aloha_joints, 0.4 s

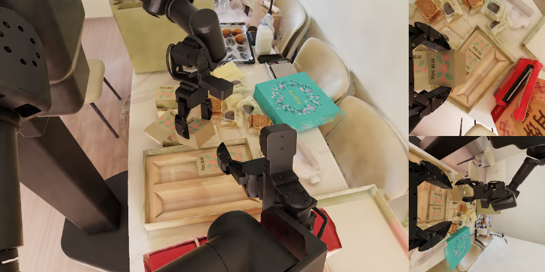R joints -24 -69 36 -99 -44 -3 70, 381 -190 350, -6 90 -43, 100 7 0, 86. L joints -55 26 -73 -103 130 66 70, 291 -26 211, 2 -24 -97, -74 -66 15, 86. Camera 243 -513 838, 9 59 -80, 99 -15 0
[-0.957, 0.455, -1.270, -1.799, 2.261, 1.159, 1.217, 0.82, -0.417, -1.199, 0.625, -1.730, -0.761, -0.051, 1.221, 0.82]

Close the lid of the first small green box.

[-0.979, 0.363, -1.387, -1.688, 2.449, 0.864, 1.391, 0.77, -0.419, -1.199, 0.622, -1.728, -0.764, -0.053, 1.224, 0.82]
